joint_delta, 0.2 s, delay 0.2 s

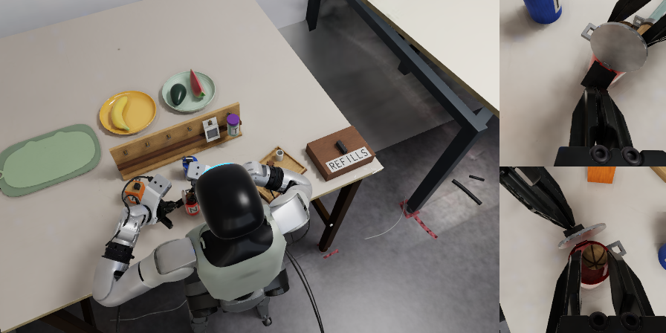R joints -36 -33 38 -35 69 63 -16, 238 47 87, 36 72 -59, 89 -46 -1, 20. L joints -4 63 -6 -37 -41 52 -38, 235 101 70, 33 -66 -67, -89 -46 1, 0. Camera -331 101 1104, 49 -21 -84, -38 -93 1

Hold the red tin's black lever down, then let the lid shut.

R500500501495496497504480
